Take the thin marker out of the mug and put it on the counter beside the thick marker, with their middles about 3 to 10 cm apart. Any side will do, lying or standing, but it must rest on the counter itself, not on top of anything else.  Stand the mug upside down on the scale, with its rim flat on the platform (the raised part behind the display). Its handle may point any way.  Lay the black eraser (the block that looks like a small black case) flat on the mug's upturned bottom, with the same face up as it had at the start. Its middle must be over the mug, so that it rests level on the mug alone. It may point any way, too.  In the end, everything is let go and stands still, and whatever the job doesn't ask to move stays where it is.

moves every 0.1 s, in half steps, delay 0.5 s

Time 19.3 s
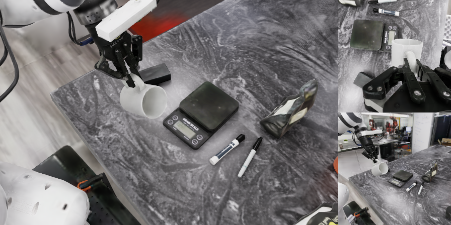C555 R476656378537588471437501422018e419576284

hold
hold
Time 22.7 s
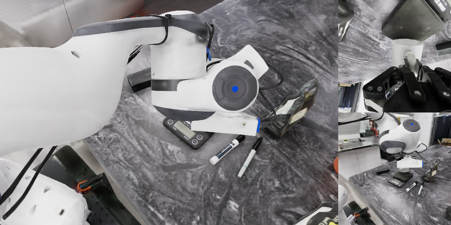C555 R527668387507573568401500510018e431576284

R471566476
R472564482
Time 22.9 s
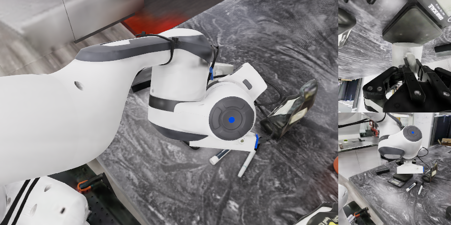C555 R526670382507570571401500510018e431577279

R473560486
R472558489
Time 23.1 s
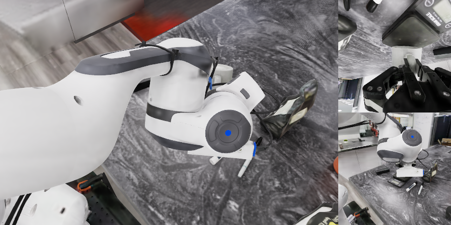C555 R525672379508569572401500510018e430578276

R472556489
R473554491
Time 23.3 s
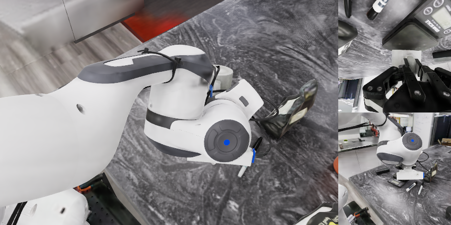C555 R525675377508569572401500510018e430579276

R476554491
R476554491
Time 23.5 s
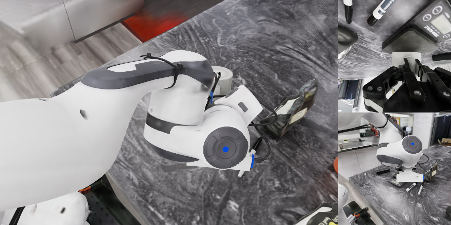C555 R525677375508569572401500510018e431579275

R476550491
R477546493
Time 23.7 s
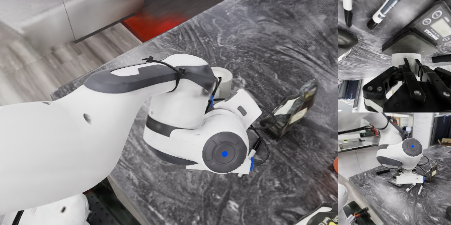C555 R524678374508569572401500510018e431579275

R477540498e511500503
R477538498e509500504
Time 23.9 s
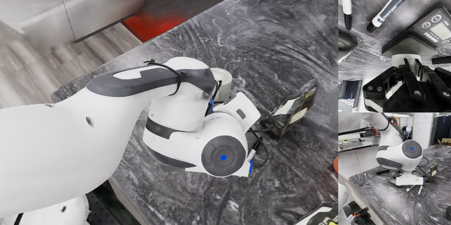C555 R524680374508569572401500510018e432579275

R478536499
R477536498
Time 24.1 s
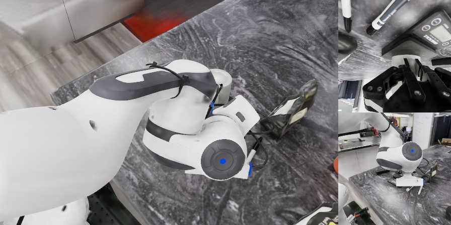C555 R524681373508568573401500510018e433579274

R480532498
R484524501
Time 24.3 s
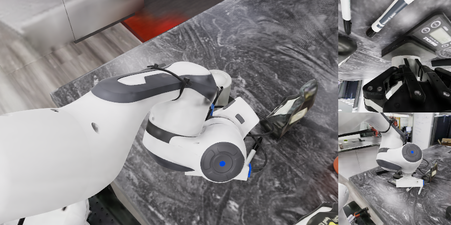C555 R524682373508568573400500510018e433579274

R493514500
R499504498
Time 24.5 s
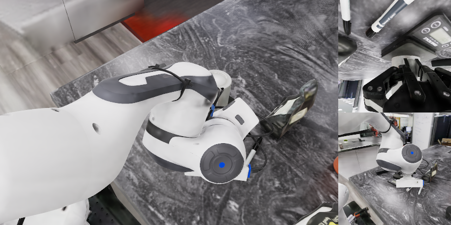C555 R524682373508568573401500510018e433579274

hold
hold
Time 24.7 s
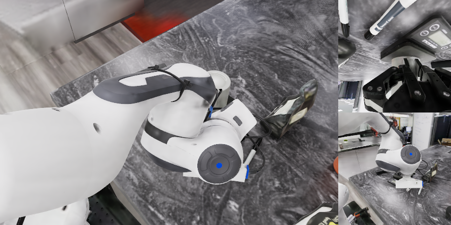C555 R523684373508569572401500510018e433579274

R498488489501500502540
R497474480501500502540
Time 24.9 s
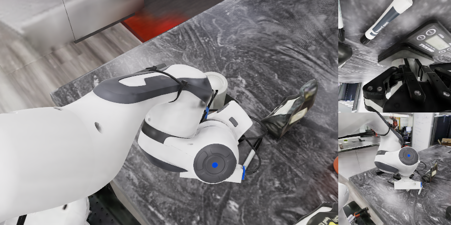C555 R521686373508570571401500510018e434579275

R497444464498504501540
R493412450494508501540
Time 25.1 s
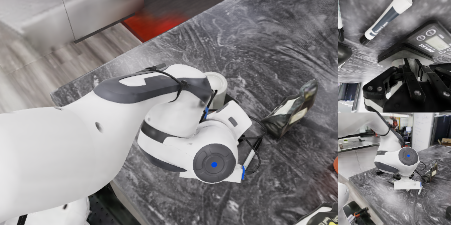C555 R521686373508570571400501510018e434579275

R481384465488520503540
R468368482480530505540
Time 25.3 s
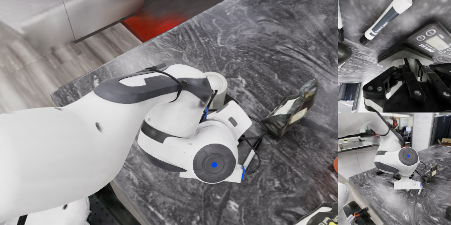C555 R521686373508570571400501510018e434579275

R448376515474538507531
R437392539468542508521
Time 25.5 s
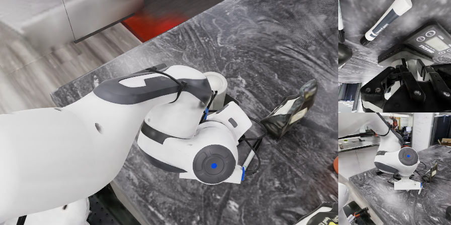C555 R521686372508570571401501510032e433579274

R435422550469542510512
R437444551469542510500
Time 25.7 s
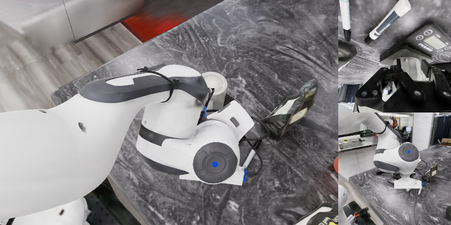C555 R522682369509572569401500512051e427579274

R452462537473536510500
R458470538472536512500
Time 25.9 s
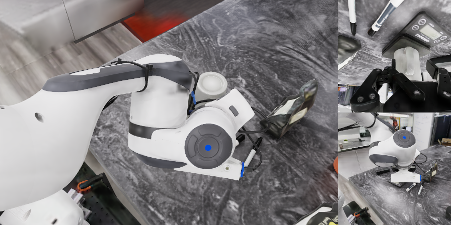C555 R520673369513574566402500519070e417580274

R460474541472538512500
R466478540474536511500
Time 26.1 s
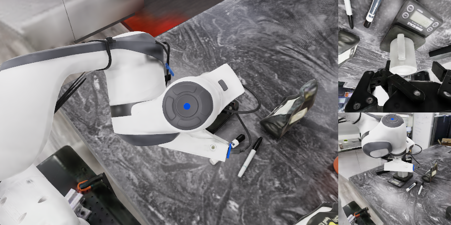C555 R515664374517579559404500528085e408581277

R464486548472536512500
R464492553471538513500
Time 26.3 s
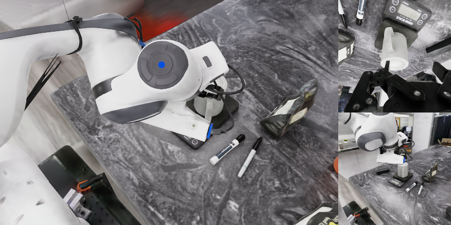C555 R510661379520583553407499536087e402581280

R471496548472536512500
R472504553473536514500
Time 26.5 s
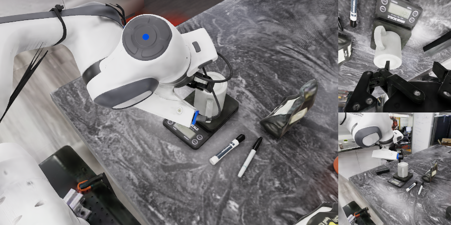C555 R505660383521586547410498543087e399581283

R470512554473538517500
R474514549474536516500
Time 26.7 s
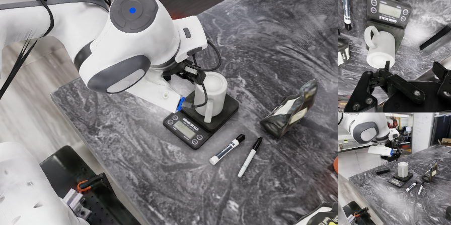C555 R501658388522588542413498549087e397581286

R475526551474536516500
R475536551473538517500
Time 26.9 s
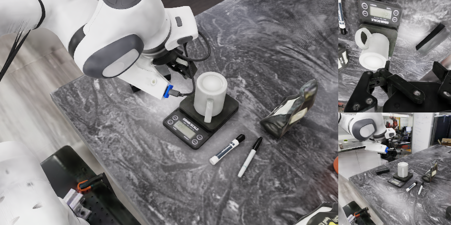C555 R497658392521591536417498555087e396581289

R481538545474536516500
R482548544476536517500
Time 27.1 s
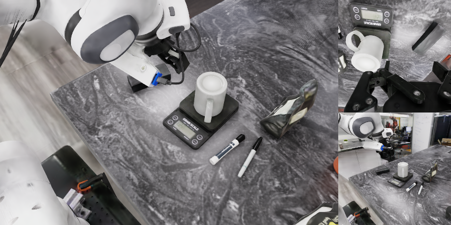C555 R493659397520593530421497561087e397580293

R486556542476538517500
R491554534477536516500
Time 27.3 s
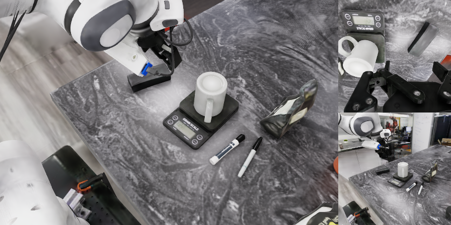C555 R489661401518595525426497567087e399579298

R493562530478536518500
R498562523480534517500
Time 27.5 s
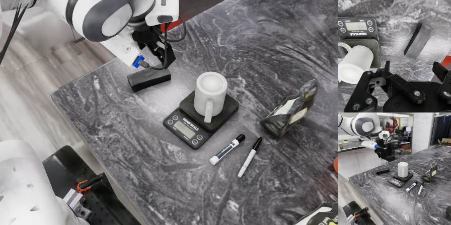C555 R486664405515597519431496572087e401577302

R502560518482532516500
R505542511484526512500
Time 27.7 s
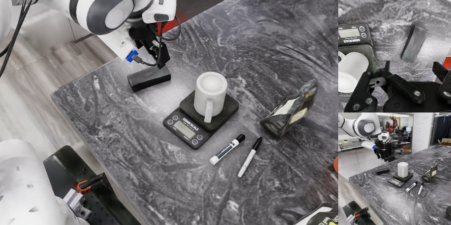C555 R483668409512598514436496577087e405576306

R509534506487518506500
R513526502491512501500
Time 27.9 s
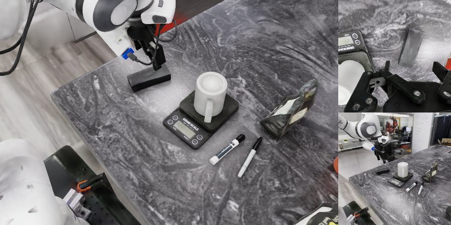C555 R481673412508599510443497582087e410575310

R513524499492510498500
R516520499492508495500
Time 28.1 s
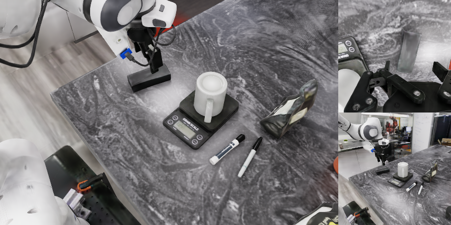C555 R479679414504600506448496586087e415574314

R518518498494508494500
R519516500496508493500
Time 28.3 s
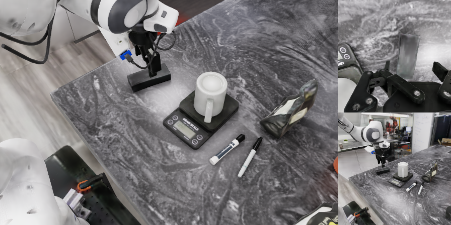C555 R479683415500600504453496588087e420574317

R520516497496508493500
R518516496495506491500
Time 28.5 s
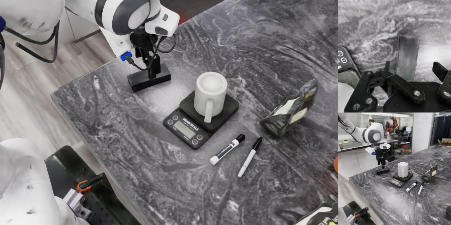C555 R478686415497600503454496589087e423574318

R517516494495506491500
R517510494495506491500
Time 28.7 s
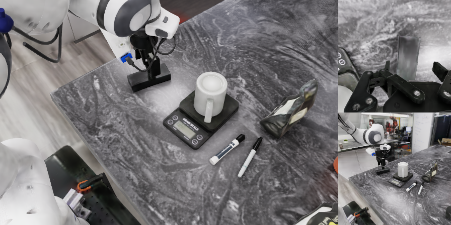C555 R478688415497600502455497589087e424574319

R517504494496506493500
R519498493496506493500
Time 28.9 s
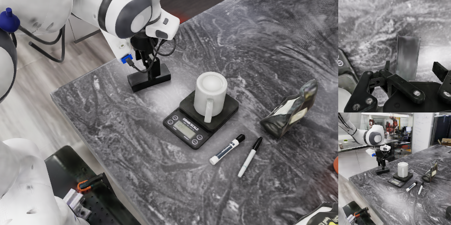C555 R478689416497600502455497589087e426574320

R519496493496506493500
R519496493496506493500
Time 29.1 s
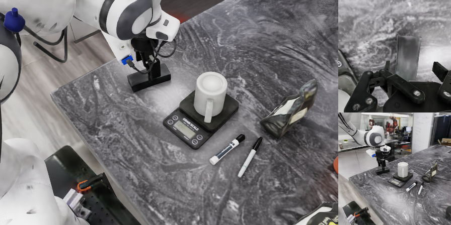C555 R478690416497600502455497589087e427574320

R519496493496506493500
R516496495496506493500
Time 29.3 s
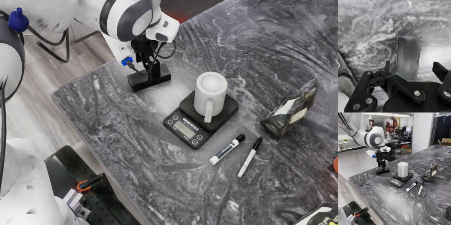C555 R478692416497600502455497589087e427574320

R511494498497504495500
R504494500
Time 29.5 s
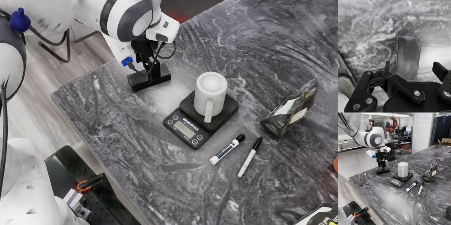C555 R478692416497600502455497589087e428574320

R501494502
hold
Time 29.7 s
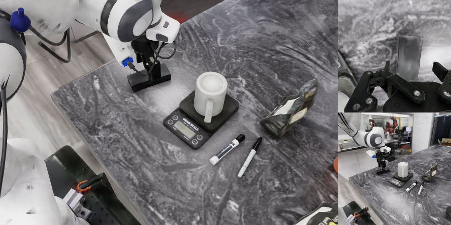C555 R479692416497600501455498590087e428574321

hold
hold
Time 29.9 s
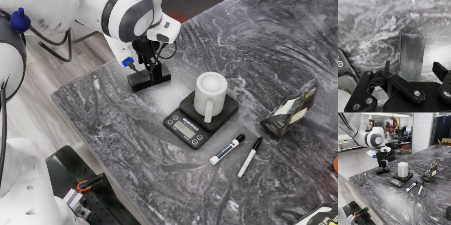C555 R480692415499600500457499590087e428574321

R498500497
R498500497
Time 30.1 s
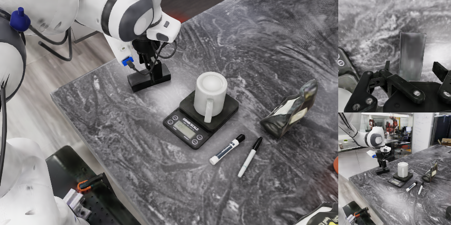C555 R480692415500600500457500590087e427574321

R498500497
R498500497
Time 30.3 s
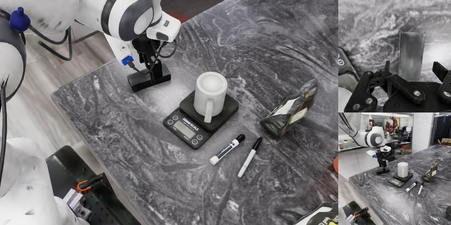C555 R480691416500600500457500591087e427574321

R498500497
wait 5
R501524502500496500460
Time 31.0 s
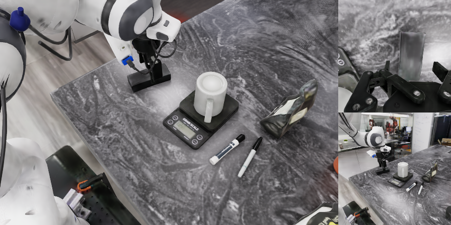C555 R480691415500600500457500591087e427574321

R500550504500492500460
R499550506501492502460
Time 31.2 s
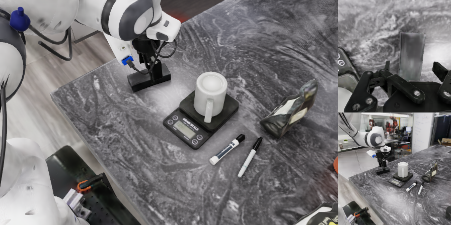C555 R480691415500600500457500591087e427574321

R498544508504496502460
R499530510506498501460
R499520510504498500460
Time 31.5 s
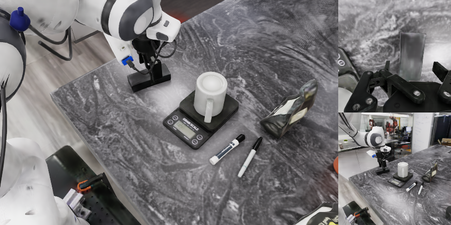C555 R480691415500600499457501590085e428574321

R501496509504498500460
R501476509504498500460
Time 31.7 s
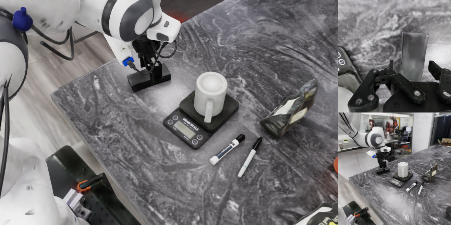C555 R480693415501600498456502590068e429574321

R500436507504500500460
R500398507
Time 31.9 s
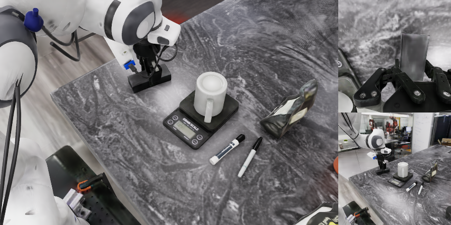C555 R480696414500600498455502589050e430575322

R497368502
R491352501
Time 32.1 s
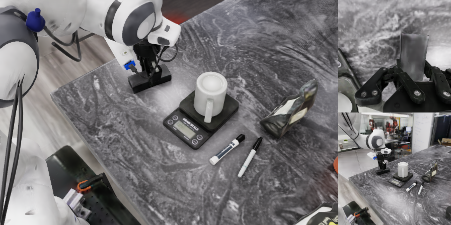C555 R480696415500600498455502589048e431575322

R506354487505498504490
R520364476505496504490
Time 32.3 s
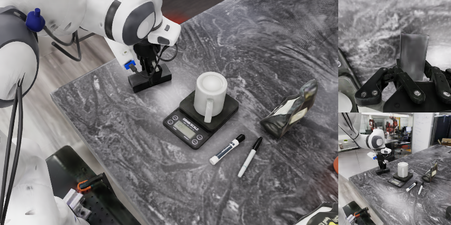C555 R480695415500600498455502589048e430575322

R541400460504496507490
R554434455504496507490
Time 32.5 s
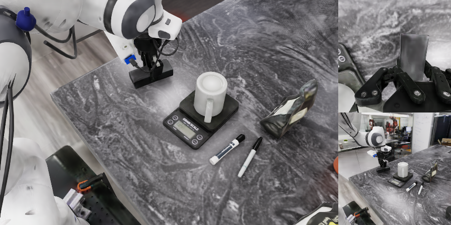C555 R482689416501600498455502589048e428574321

R560462453504498510490
R565478453504498510490
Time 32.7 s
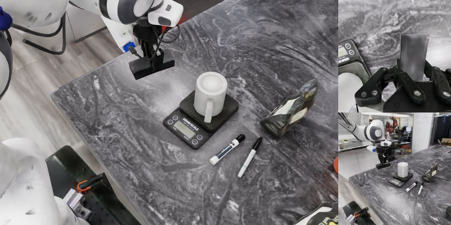C555 R483679416502600498456503590048e423574318

R568484451503496508490
R571484451504496507490
